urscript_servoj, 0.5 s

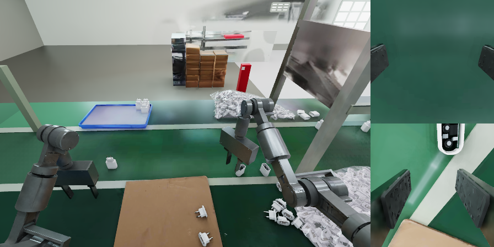R joints 161 -96 -94 -40 3 111 63, 619 -222 67, 0 0 -100, -82 -58 -1, 46. L joints -118 -89 105 -108 -12 135 -22, 472 415 56, -1 -1 -100, 1 -100 1, 94. Torso joints 171. Base. Camera 57 1 710, 81 0 -58, 0 -100 0
servoj([2.8101, -1.6716, -1.6469, -0.7041, 0.0461, 1.9407, 1.0946]) # right
rq_move(130) # right
servoj([-2.0595, -1.5498, 1.8295, -1.8830, -0.2146, 2.3539, -0.3786]) # left
rq_move(1) # left
set_torso([0.171])
set_base([0.000, 0.000, 0.0000])

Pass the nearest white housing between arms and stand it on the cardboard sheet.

servoj([2.8098, -1.6091, -1.6288, -0.7103, 0.0426, 1.9460, 0.9650]) # right
rq_move(131) # right
